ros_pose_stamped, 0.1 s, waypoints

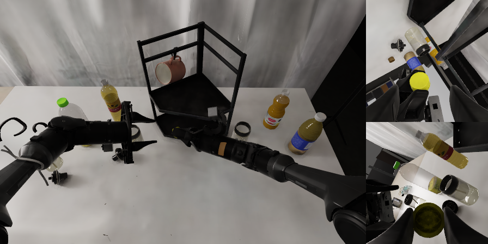R 353 42 216, 44 88 -20, 42 -40 -81, 31. L 341 123 237, 40 -77 -49, 84 10 53, 55. Camera 2 1 717, 62 5 -79, 5 -100 -3
right_pose: {position: {x: 0.3533, y: 0.0415, z: 0.2160}, orientation: {x: -0.773, y: -0.050, z: -0.318, w: 0.547}}
right_gripper: {position: 0.0315}
left_pose: {position: {x: 0.3412, y: 0.1234, z: 0.2366}, orientation: {x: 0.661, y: 0.554, z: -0.109, w: 0.495}}
left_gripper: {position: 0.0550}

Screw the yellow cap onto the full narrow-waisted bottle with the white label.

right_pose: {position: {x: 0.3514, y: 0.0273, z: 0.2302}, orientation: {x: -0.749, y: -0.038, z: -0.311, w: 0.583}}
right_gripper: {position: 0.0262}
left_pose: {position: {x: 0.3355, y: 0.0972, z: 0.2539}, orientation: {x: 0.627, y: 0.548, z: -0.189, w: 0.521}}
left_gripper: {position: 0.0547}
